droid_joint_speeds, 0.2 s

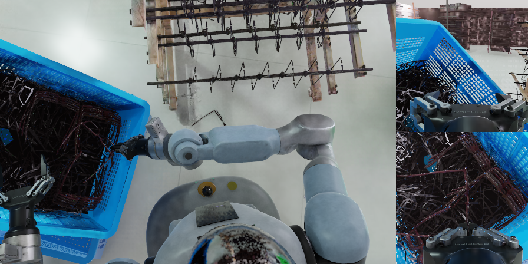R joints -16 71 -49 108 97 -22 38, 333 266 530, 22 79 -57, 58 -58 -57, 5. L joints 132 -69 -97 -141 -65 13 13, 317 433 760, 97 2 -23, 2 -100 0, 104. Camera 171 21 1525, 15 -3 -99, -21 -98 0

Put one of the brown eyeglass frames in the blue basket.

[-0.01, 0.19, -0.15, -0.23, -0.31, 0.10, -0.04, 1.00, 0.00, 0.00, 0.00, 0.00, 0.00, 0.00, 0.00, 0.00]
